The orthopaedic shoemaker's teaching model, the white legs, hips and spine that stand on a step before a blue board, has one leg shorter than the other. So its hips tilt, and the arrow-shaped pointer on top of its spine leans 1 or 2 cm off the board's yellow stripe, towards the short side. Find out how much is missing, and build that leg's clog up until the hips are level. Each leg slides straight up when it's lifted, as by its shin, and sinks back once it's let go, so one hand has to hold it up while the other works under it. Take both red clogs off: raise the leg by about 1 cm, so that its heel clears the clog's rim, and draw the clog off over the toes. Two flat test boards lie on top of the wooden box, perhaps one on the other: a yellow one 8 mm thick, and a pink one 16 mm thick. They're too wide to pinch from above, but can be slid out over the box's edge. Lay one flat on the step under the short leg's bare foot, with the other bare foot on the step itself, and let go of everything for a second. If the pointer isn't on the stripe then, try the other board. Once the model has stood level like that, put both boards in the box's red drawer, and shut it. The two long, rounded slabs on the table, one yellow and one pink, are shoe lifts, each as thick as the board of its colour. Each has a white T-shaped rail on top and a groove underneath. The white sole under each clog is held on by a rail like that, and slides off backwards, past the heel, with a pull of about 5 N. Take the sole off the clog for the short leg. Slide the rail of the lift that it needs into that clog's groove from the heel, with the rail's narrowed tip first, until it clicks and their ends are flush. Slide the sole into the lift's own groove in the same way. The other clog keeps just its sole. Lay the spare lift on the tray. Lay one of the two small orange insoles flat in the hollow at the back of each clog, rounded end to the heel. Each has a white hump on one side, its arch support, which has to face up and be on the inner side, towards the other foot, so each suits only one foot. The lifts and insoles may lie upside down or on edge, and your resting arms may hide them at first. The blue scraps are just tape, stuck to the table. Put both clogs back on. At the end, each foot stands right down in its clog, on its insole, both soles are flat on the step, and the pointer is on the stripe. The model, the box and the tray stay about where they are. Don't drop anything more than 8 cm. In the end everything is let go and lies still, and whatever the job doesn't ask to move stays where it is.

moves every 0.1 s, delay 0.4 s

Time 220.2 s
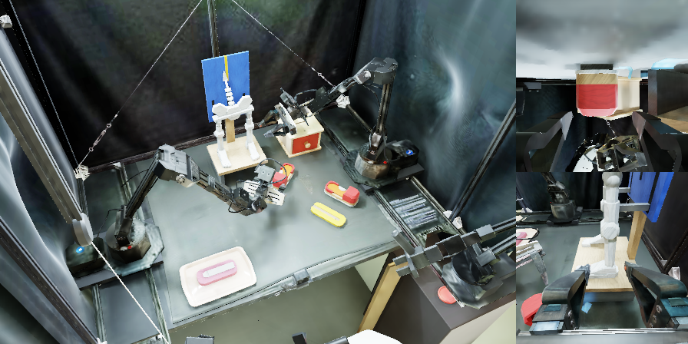C547 R501748537408520466466500594048 L518773496541533585410499544061

R498496504
R499497503
R500498502
hold
hold
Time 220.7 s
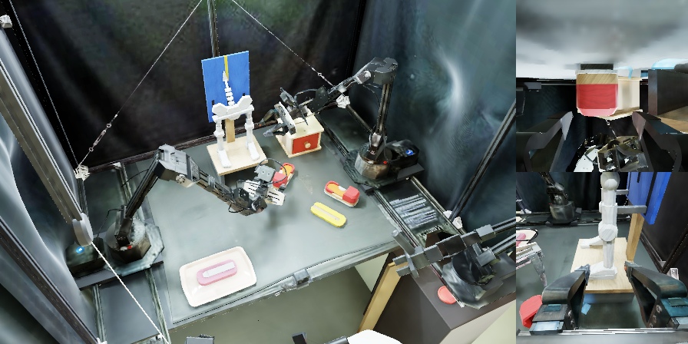C547 R501747537408520467466499594048 L518773496541533585410499544061

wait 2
R497501498 L500502501
R494501497 L501505502
R485503493 L504509508
R480507488 L506514512
R483506488 L504516510
R486505489 L503517511
R487504492 L504516510
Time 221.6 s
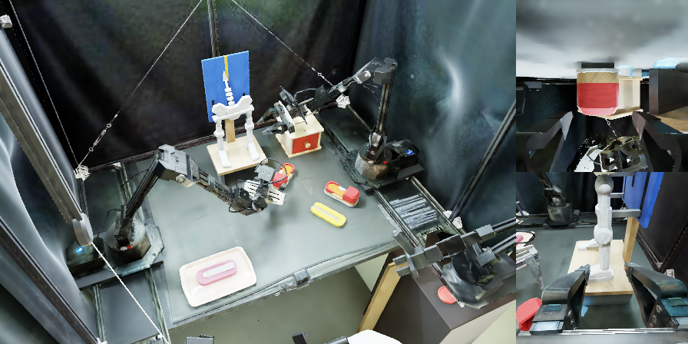C547 R499746539407519469468499595048 L519772496541533585410499544061

R488505491 L504516511
R490505491 L502516510
R491504493 L502515508
R494503494 L501513505
R494503494 L502512504
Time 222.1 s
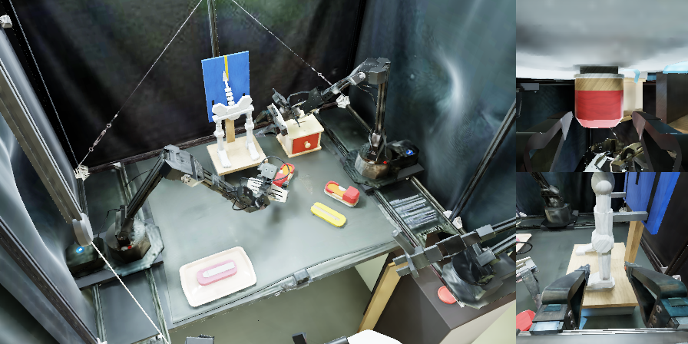C547 R493748536407519469468500595048 L521775501542532585410499544061

R494503493 L502513505
R493504492 L501514506
R495503492 L500512505
R497502493 L499511502
R498502495 L499510500
